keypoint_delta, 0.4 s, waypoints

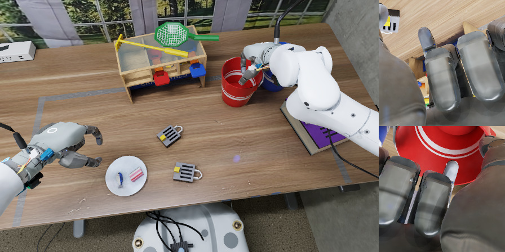R 164 589 481, 0 100 0, -21 0 -98, 32, tips -58 -141 234, -54 -181 235, -23 -143 136, -2 -144 133, 17 -150 125. L -247 602 241, 17 98 3, -17 0 99, 36, tips -80 140 220, -80 186 221, -45 148 126, -24 151 123, -4 157 116. Camera 772, 0 89 47, 100 1 0

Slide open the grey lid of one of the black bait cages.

R475495486483501504497500493t500500500i500500500 L532523517491500508506500502i500500500
